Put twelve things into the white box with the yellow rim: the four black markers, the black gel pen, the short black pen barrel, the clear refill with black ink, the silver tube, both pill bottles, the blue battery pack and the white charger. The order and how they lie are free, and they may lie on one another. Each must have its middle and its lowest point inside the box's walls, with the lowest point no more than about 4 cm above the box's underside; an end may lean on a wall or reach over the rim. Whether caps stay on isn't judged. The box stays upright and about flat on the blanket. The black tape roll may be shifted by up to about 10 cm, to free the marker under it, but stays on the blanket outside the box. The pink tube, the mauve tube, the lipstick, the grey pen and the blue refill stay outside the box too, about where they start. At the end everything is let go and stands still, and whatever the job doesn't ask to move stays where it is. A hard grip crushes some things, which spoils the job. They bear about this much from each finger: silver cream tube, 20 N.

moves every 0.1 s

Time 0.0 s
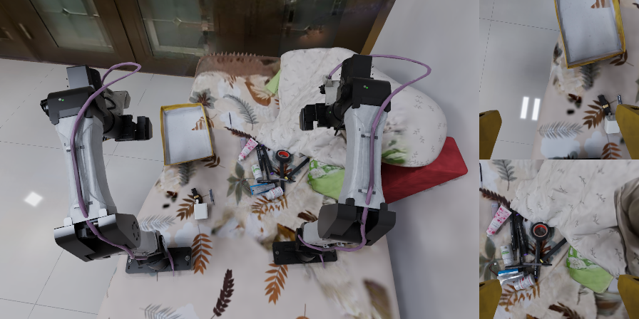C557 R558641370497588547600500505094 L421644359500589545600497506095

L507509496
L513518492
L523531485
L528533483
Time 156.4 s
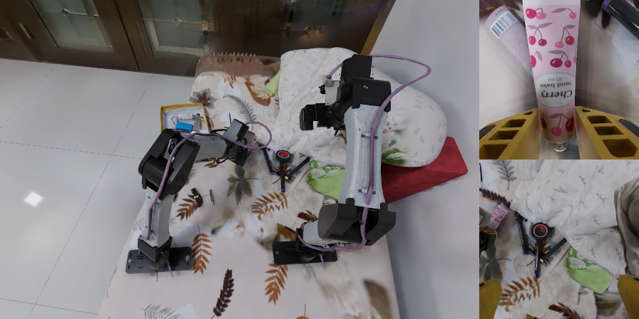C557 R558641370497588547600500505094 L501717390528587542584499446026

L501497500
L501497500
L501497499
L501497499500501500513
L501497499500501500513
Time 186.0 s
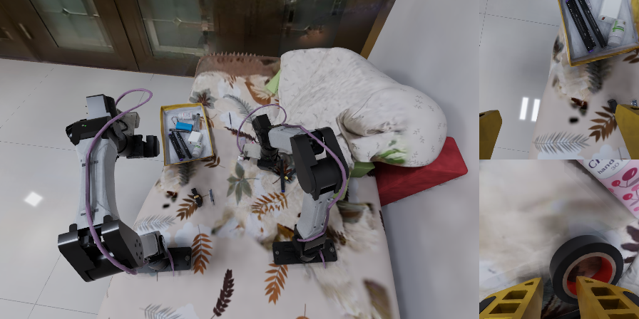C557 R524714381504598522524478595027 L421663359499589545600498506094

R508460488502532517500
R509465484503537520500
R510475477503539521500
R511483472502539521500
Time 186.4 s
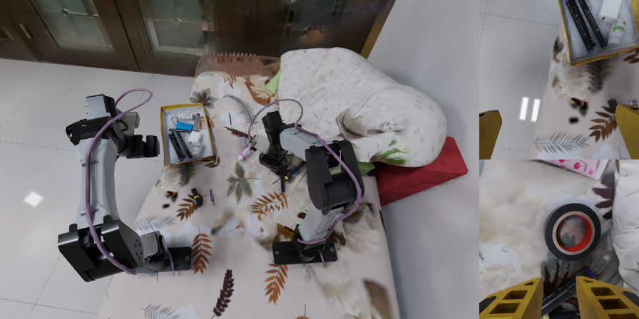C557 R529706377498597525558481579027 L421663359499589545600498506094

R510486474505540521505
R510486479509540521505
R509485483513540520500
R509485486515540520500
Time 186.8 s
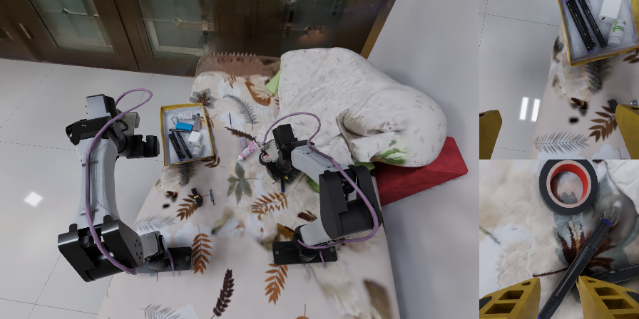C557 R533705367494595532586489550031 L421663359499589545600498506094

R510487488518541518500
R512489490519541516500
R514492490519539513500
R514494492519536511500
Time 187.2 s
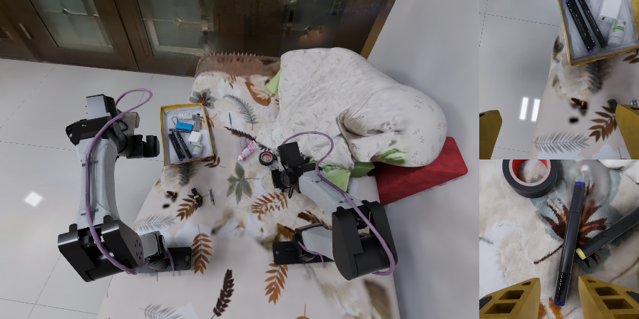C557 R537705360496589545598495518031 L421663359499589545600498506094

R510492499515525507500
R506490505512516505500
R503487510509509503500
R501489509508505502500
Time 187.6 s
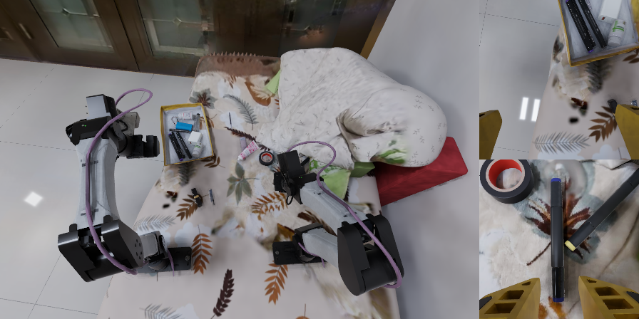C557 R540706358502585552600499498031 L421663359499589545600498506094

R500490507506503501500
R500490506506502501500
R500491505505501501500
R499491505505501500500
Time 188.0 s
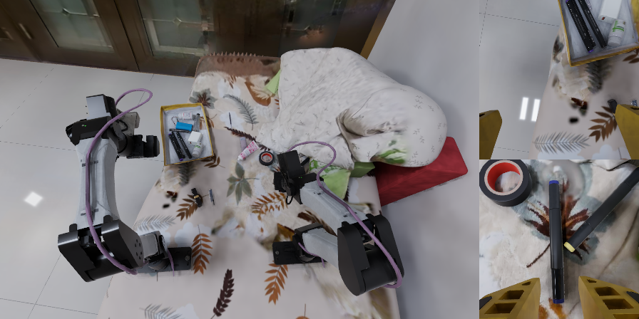C557 R540706359502585553600500496031 L421663359499589545600498506094

R499491505505500500500
R499491506505500500500
R500491505505500500500
R500491506505500500500
R500491506505500500500
R500491506505500500500
R500491506505501501500
R500491506505501501500
